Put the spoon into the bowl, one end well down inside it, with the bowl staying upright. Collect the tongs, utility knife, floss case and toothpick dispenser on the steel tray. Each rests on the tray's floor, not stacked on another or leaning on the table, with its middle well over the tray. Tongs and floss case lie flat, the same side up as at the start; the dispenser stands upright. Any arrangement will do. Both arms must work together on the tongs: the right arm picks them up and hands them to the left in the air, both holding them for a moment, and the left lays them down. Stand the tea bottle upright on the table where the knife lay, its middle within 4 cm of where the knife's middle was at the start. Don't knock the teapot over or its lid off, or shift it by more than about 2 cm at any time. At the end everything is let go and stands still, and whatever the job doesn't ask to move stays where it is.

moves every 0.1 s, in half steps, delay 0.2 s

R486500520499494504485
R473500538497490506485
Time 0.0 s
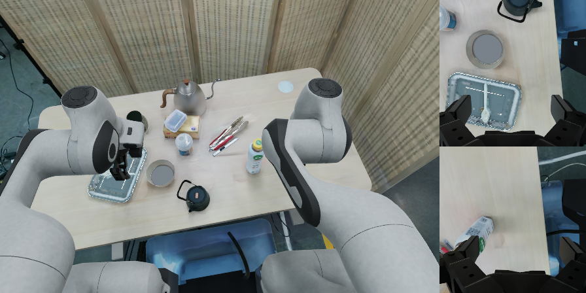C562 R551703344498600499502499400085e556615229 L428698339500600502501502400085e431617218

R461500558497486507488
R460500560496484509500
R460498560496484509500
R463498558496484509500
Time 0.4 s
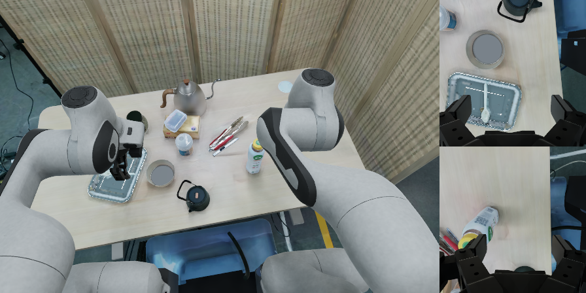C562 R544703353493600497512498401070e557611239 L428698339500600502501502400085e431617218

R460500560496484509500
R461500558496486509500
R461498558496484509500
R458498559494484509500
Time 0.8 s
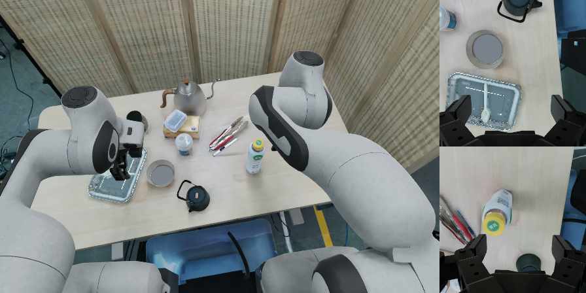C562 R537703364488599494522497402070e556609252 L428698339500600502501502400085e431617218

R460498560494484509500
R463498558496484509500
R461498558496484509500
R461498556494484509500
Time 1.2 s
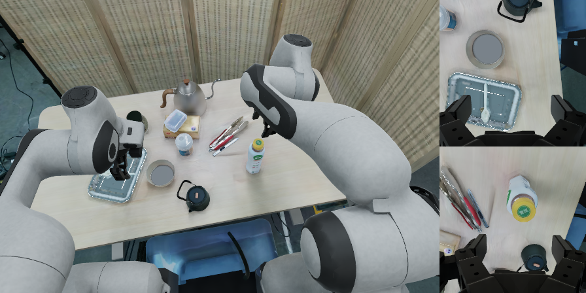C562 R529703376483598490534496406070e554608268 L428698339500600502501502400085e431617218

R460500560494484509500 L486516510500500500460
R460498560496484509500 L472532517500502500460
R461498558496484509500 L458548527498502500460
R459500557496484509500 L458548529498502500460
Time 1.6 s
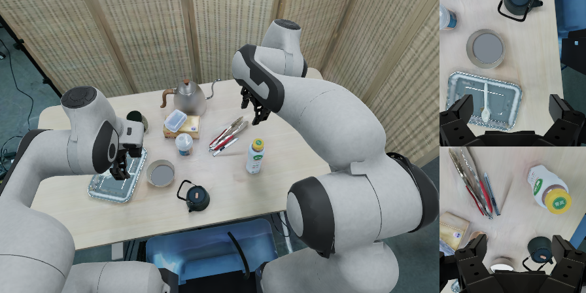C562 R521703387478596485545496411070e551611282 L426700340500600503501503400077e431616220

R461510558494482511500 L460544529500502500469
R461516558494482511500 L460544529500502500478
R466526553494482511500 L458548529500502500487
R468534549496480511500 L458550529
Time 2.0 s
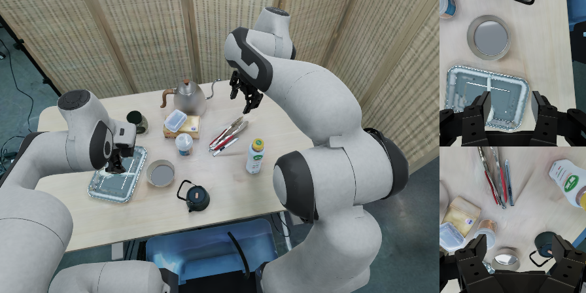C562 R511705400473594478557497418070e547617298 L417710346500600502500502400036e430612231

R475548538497488507500 L458546529
R480554533 L458544529
R486560522500498500500 L458546531498502500500
R489564514500496502500 L458548529
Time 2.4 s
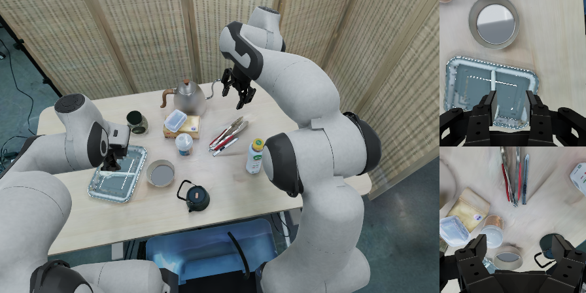C562 R506713408470592474564499423070e545625310 L409719350500600502499502400032e428609241

R495568507 L458546529500502502500
R497570506 L458544529
R500568502500498502500 L458548527500502500500
R498568500 L458550529
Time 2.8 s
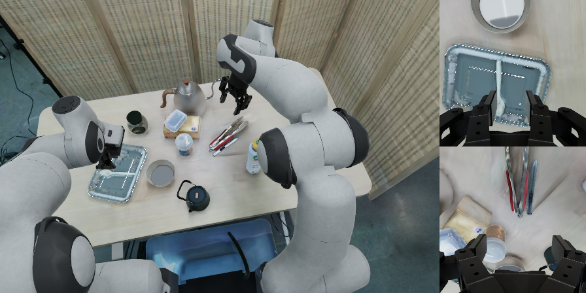C562 R505727410470591473565499424070e544630316 L401729356500600501498501400032e426608255

R500570502500496502500 L462552528498504500500
R498566502 L469550525
R498540502 L483532517
R500532502 L486528512
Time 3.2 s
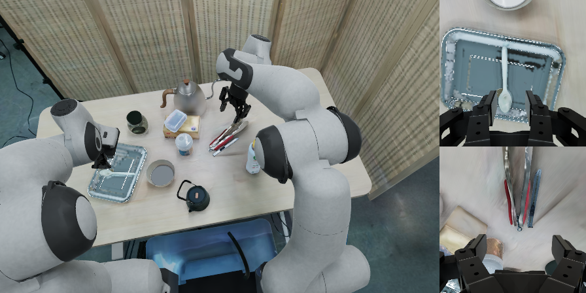C562 R505741410470591472567499426070e543634320 L393739361499600500496500400032e423609268

R500528500 L486526508
R500540500500498502500 L484534509
R498536500 L488530510
R500522502 L494520509
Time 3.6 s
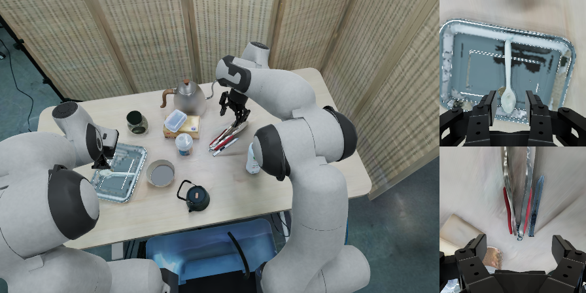C562 R505749410470591471567499426070e543636322 L390745363499600500496500400032e422611275

R497514504 L497516504
R498516502 L498518502
R498518502 L500518502
R500516502 L500516502
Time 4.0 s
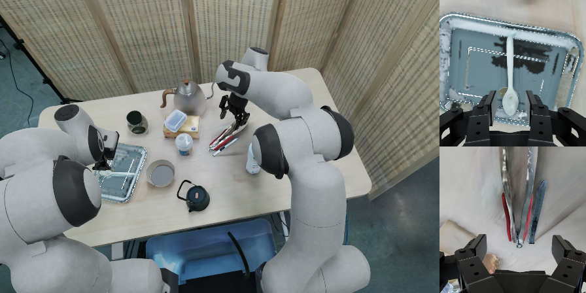C562 R505754410470591471567499426070e542639324 L389750364499600500496500400032e421612280

R500514502 L500516502
R500512502 L500512502
R498508502 L500506502
hold
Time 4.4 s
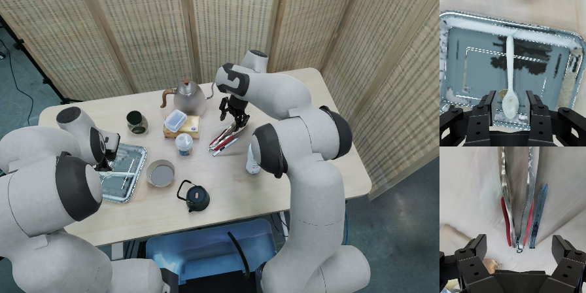C562 R505756410470591471567499426070e542640325 L388752364499600500496500400032e421613282

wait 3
L500518502
L500536502
L497554504
L499556504
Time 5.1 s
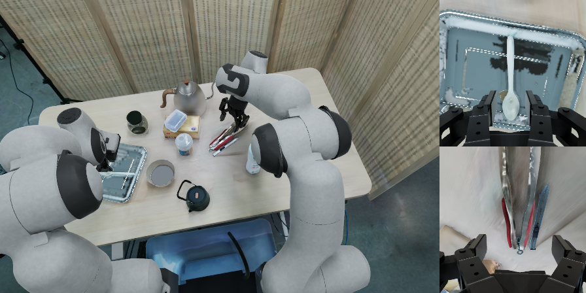C562 R505757410470591471568499426070e542640325 L388756364500600500496500400032e421615285

L499554504
L499552504
L497546504
L498538502
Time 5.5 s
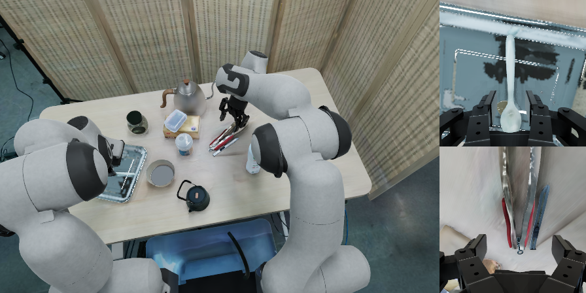C562 R504757410470591471568499426070e542640325 L388767364500600500496500400032e419619294

L500524502
L500514502
L500506502
hold
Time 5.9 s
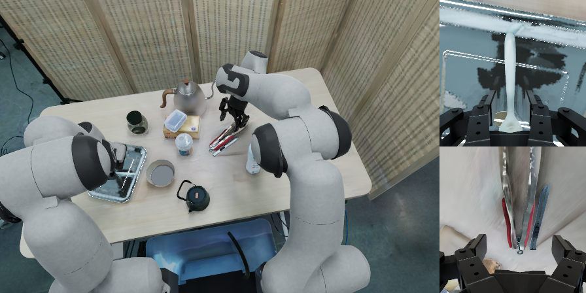C562 R504757410470591471568499426070e542640325 L388773364500600500496500400032e418622299

L500504500500500500468
L500504500500500500468
L500504500500500500472
L500502502500500500481
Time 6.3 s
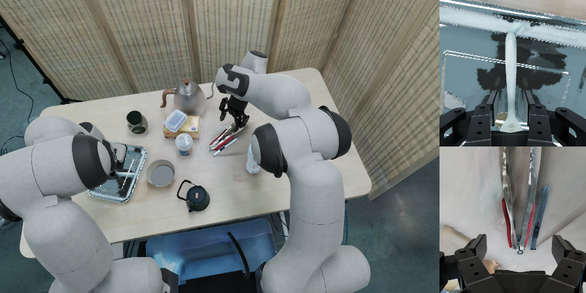C562 R504757410469591471568499426070e542640325 L388774364500600500496500400024e418622299

L500500502500500500490
L500500500500500500491
L500488498500500500491
L500474498500500500491
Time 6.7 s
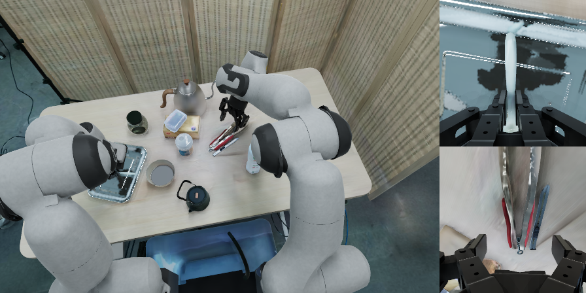C562 R504757410469591471568499426070e542640325 L388774365500600500496500400009e418622299

L500444498
L501426496
L501450496
L501486494
L499512494
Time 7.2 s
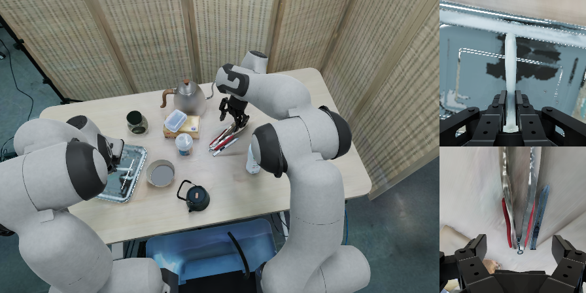C562 R504757410469591471568499426070e542640325 L388761365500600501496501400009e419618292

L500506500
hold
hold
hold
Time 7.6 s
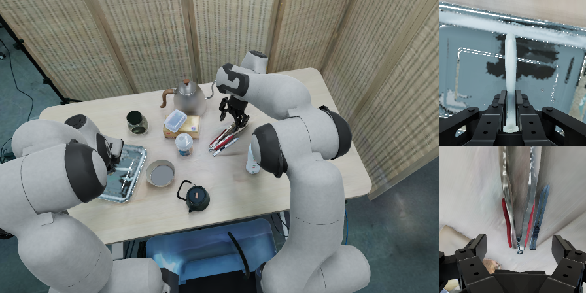C562 R504757410469591471568499426070e542640325 L388763365500600500496500400009e420617291

hold
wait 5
R507518503 L500476500
R515536509 L500452498
R515550509 L509430498
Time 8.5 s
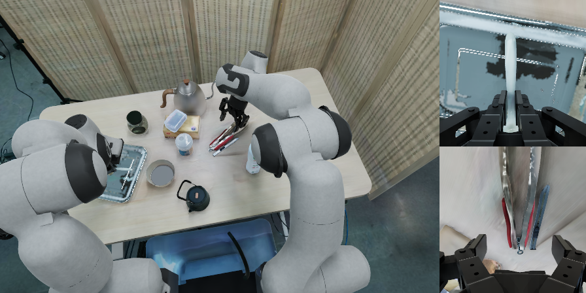C562 R505757410469591471568499426070e542641326 L388762365500600500496500400009e420617290

R507546505500498502500 L515430497
R500534502 L519440497
R500534502 L529450497499500494491
R502538502 L540456493498498487491
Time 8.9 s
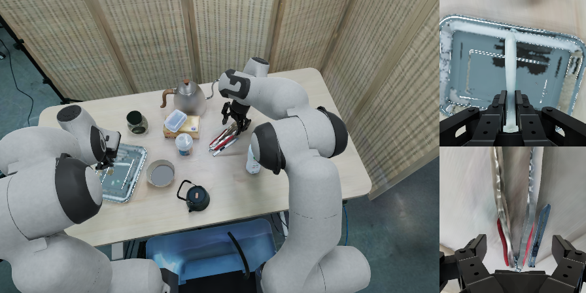C562 R507767411469590471568500427070e543646329 L391748365500600500496500400009e422612279

R500530502 L556466494500498476491
R500518502 L562474495500500469491
R500504502502500500460 L566488496500500467491
R500502500502500500460 L565494498499500471491
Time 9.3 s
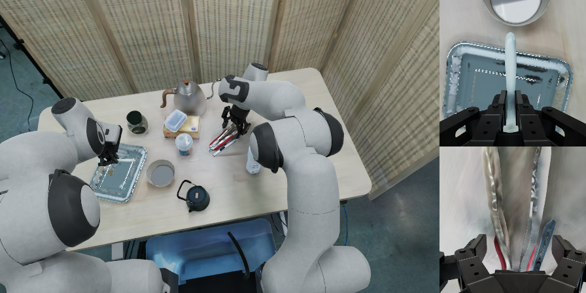C562 R507773411469590471568500427070e543649331 L399740363511599499497500400009e423610272

R500502498500500500460 L571496501501500474491
R500502498500500500460 L569498499500500476491
R500500498500500500460 L568498496500500476491
R500502498500500498464 L568500494500498476491
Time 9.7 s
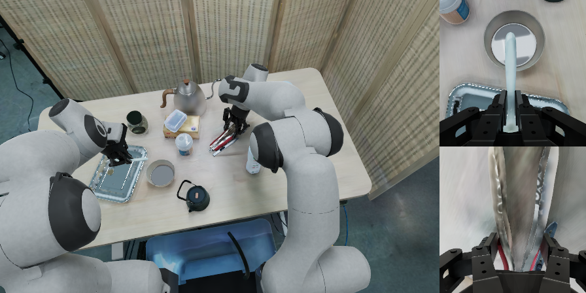C562 R507774412469591471568500427037e543650331 L415739362533594499497499400009e424610271

R500490498500500498467 L568500496501498474491
R500476498500500498467 L567500498502500476491
R500448498500500500467 L564504498501500474491
R501428496 L561510499501498474491
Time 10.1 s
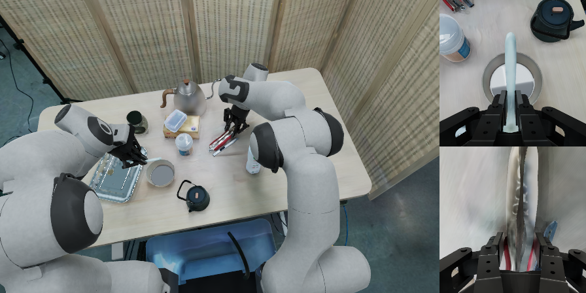C562 R507772412469591472568500427033e543648331 L429739360550587499498500400009e425610272

R503448494 L536510501501498484491
R503482494 L530522504502500488491
R503510494 L536530501501500486491
R502506498 L533556500500500490491
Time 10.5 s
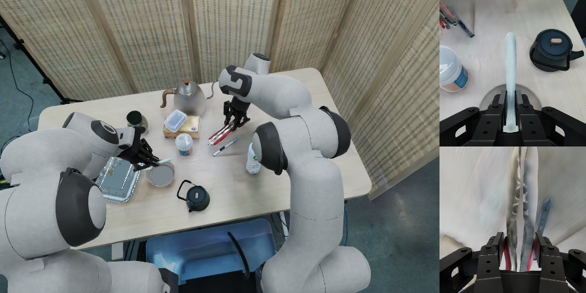C562 R507762412468590471568501427033e543644328 L439740360560580499499500400009e425611276

L518564503
R500496500 L507538507
L503530507
L499532506
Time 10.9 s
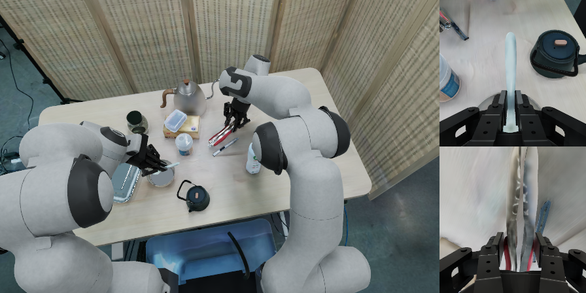C562 R507763412468590471568501427033e543644328 L443750359564577498498499400009e426613283

L499540504
L501534506
L500522508
L499518506
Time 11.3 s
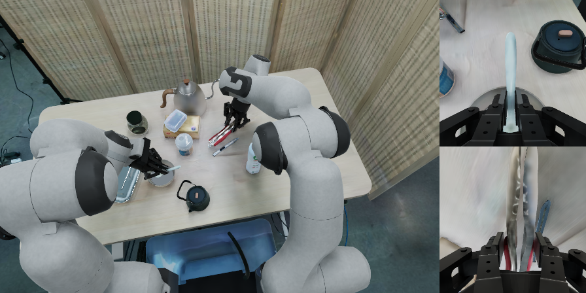C562 R507763412468590471568501427033e543644328 L443756359564577498498499400009e426616289

L499520504
L499516504
L499516504
L499518504
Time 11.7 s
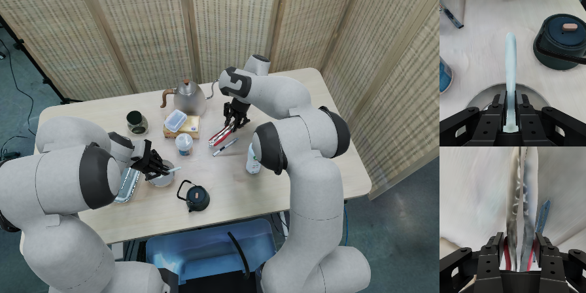C562 R507763411469591471568500427033e543644328 L444760359564577498498499400009e426617292

L499514506
L499506506
L499500504
hold
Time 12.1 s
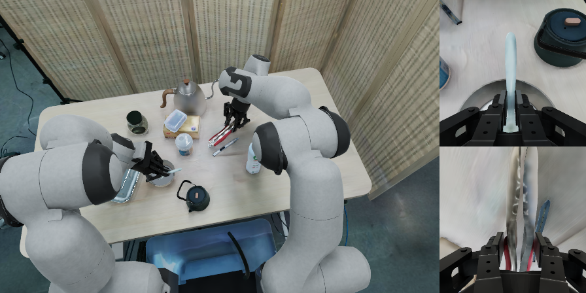C562 R507763411469591471568500427033e543644328 L443762359564577498498500400009e426618294

hold
hold
R500474500 L500500502500498498517
R500450500 L500500502500498498517
R493428497 L498498500500500500517
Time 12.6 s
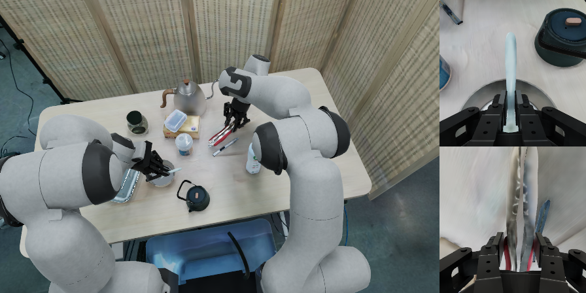C562 R507762412469591471568500427033e543643327 L443762360564577499499500400009e426618294

R483430493 L498498500500500500508
R479442492
R465450491 L498476500
R453456489 L500454500
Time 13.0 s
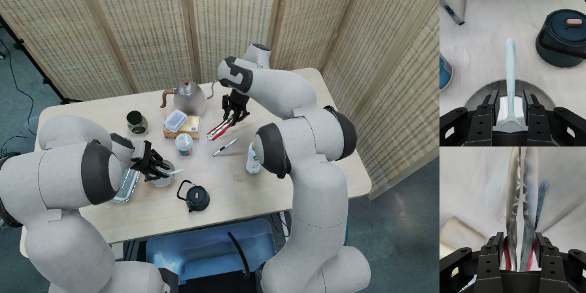C562 R505748411469591471568500427033e543638323 L443762360564577499499500400026e426618293

R447472488 L498430500
R451486489 L496428497
R463494493 L498436498
R460496495 L493436503
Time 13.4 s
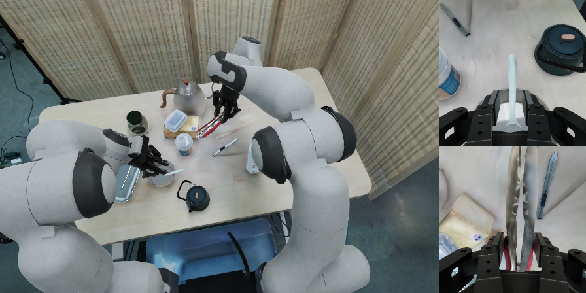C562 R495740408469591471568500427033e541634320 L443752360564576500499500400026e426614286

R454498494 L486436508
R453500491 L480432508
R445502490 L475442516497494506534
R437502488500498500490 L470454521496486509534
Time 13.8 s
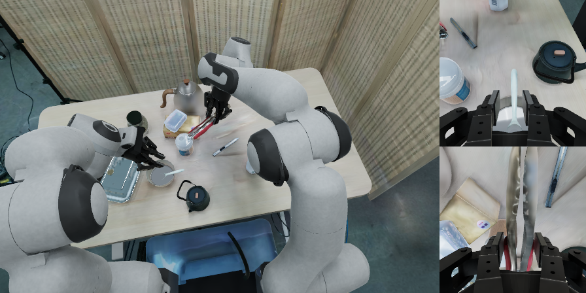C562 R487739406469591471568500427033e538634319 L441738361564577500499500400026e425611275

R429502489 L472470521493478515531
R428502491 L474480518493472517522
R435502490 L477488516492470519514
R435502490 L476490518492470519505
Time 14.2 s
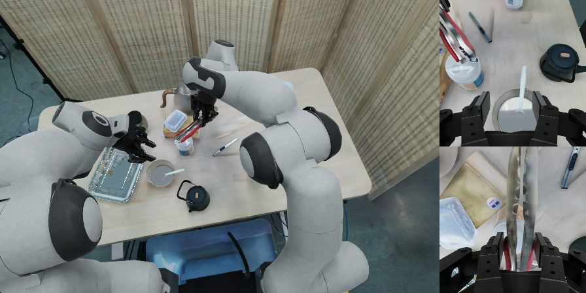C562 R471739403470591471569500428033e534636319 L435728366557582506515497401055e425609268

R433502489 L472492519492472519500
R431502489 L469494523492472519500
R433502489 L467496522492472519500
R433502489 L465498524492470519500
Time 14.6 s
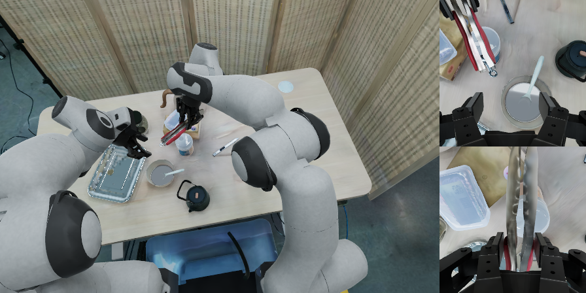C562 R459739400470591471569500428033e529638319 L430727369545589512534495406060e426609264

R433502489 L462498528492470519500
R437502490 L465502526492474519500
R460502497 L476504518496484511500
R468502498 L483504515496486509500
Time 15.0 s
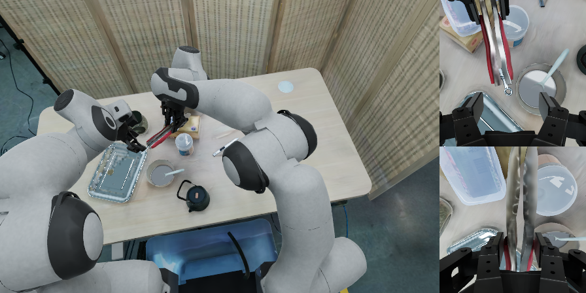C562 R444739396470591471569500428033e524641320 L422726375528595515556497417060e427609264

R470502498500498500490 L481502515496486509500
R462500495 L481500517496486511500
R466500496 L485502514497488507500
R478500498 L488502508497492506500
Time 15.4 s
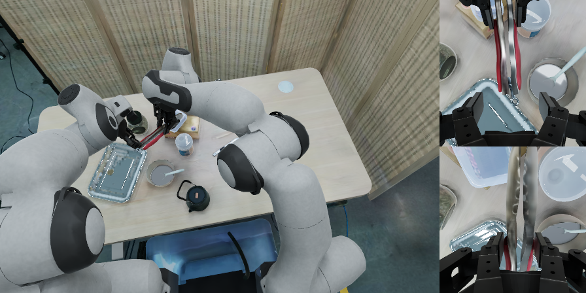C562 R438740395470591471570500428033e522643320 L419726377521597515564498423060e427609266

R484502499 L491502506497496504500
R484502499 L494502509500496502500
R484502499 L495502507500496502500
R484500501 L493502505499496504500
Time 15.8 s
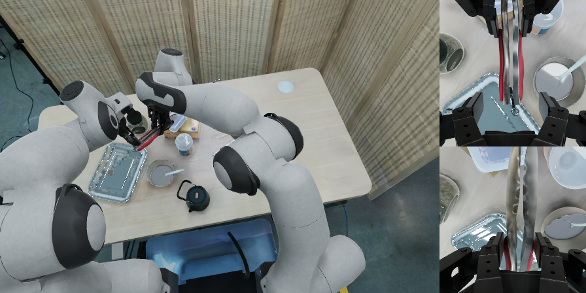C562 R433740394470591471570500428033e519645320 L417726379517597515568499427060e427609267

R484500499 L495502505
R488500500 L495502505498498502500
R494502501 L497502506
L497502504
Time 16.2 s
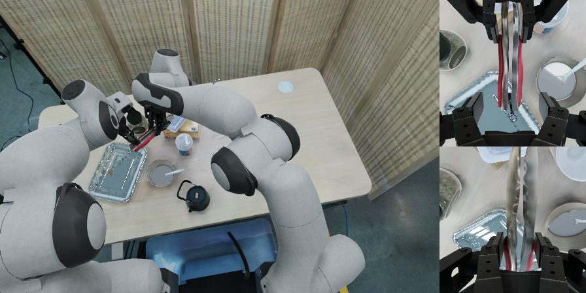C562 R430739394470591471570500428033e518646320 L416726379515598515569500428060e427609268

hold
hold
hold
hold
hold
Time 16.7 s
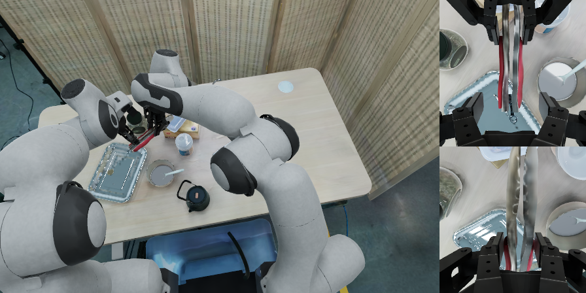C562 R430740394470591471570500428033e518647320 L416726380515598515570500428060e427609269

hold
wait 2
L507516505
L512532512
L515542517
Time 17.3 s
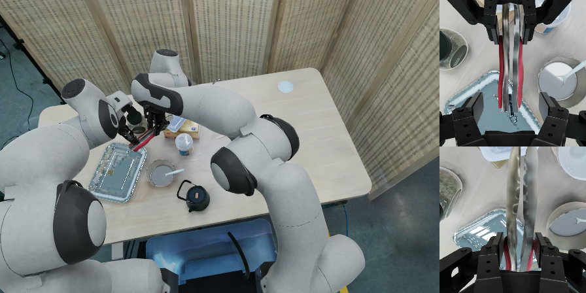C562 R430740394470591471570500428033e518647321 L416727380515598514570500428060e427609270

L513536517
L510524510
L509518508
L505510505
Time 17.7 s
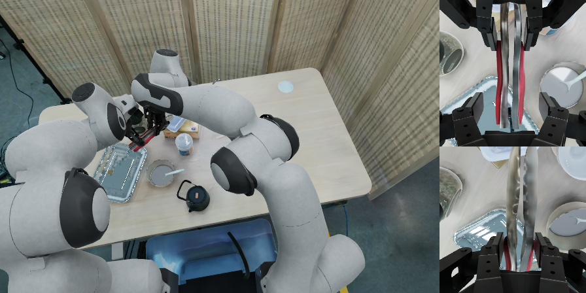C562 R430740394470591471570500428033e518647321 L418735382515598514570499428060e427611276

L505508507
L505508507
L507514507
L507516505
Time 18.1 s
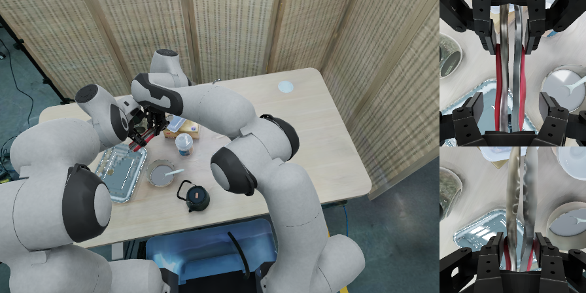C562 R430740394470591471570500428033e518647321 L419736383515598514570499428060e427611278

L505512505
L503506505
L501504504502500500460
L502502502502500500460
